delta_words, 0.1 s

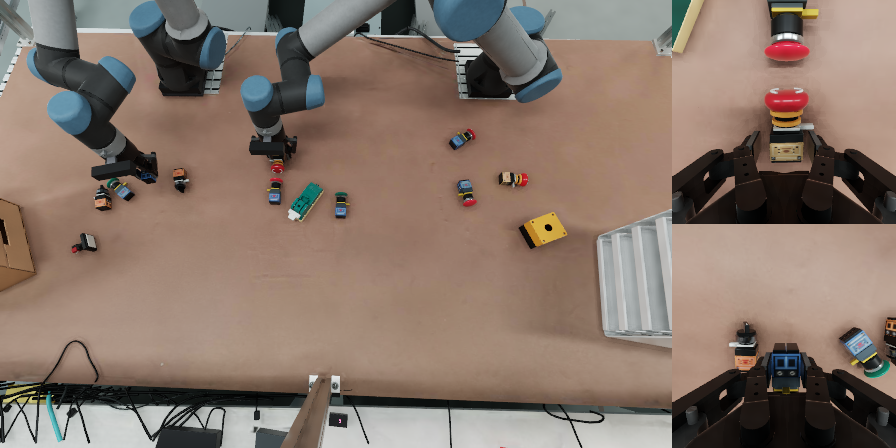R -558 841 430, -1 100 0, -98 -1 -21, 29. L -193 910 530, 1 100 0, -100 1 3, 48. Camera 937, -1 95 31, 100 2 0

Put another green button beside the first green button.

R right 40 up 8 near 13 cw 1 close 28 L right 3 up 37 tipaway 0 close 1
